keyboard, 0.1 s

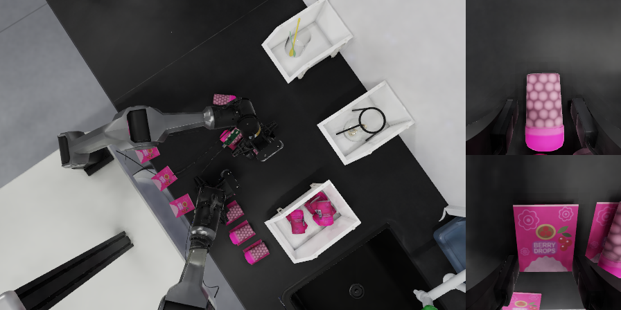R -70 916 -74, -8 99 -8, 58 -2 -81, 52. L 83 918 87, 25 91 -33, -81 1 -58, 51. Camera 935, 0 100 7, 100 0 0

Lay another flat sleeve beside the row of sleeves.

R> r1 x4
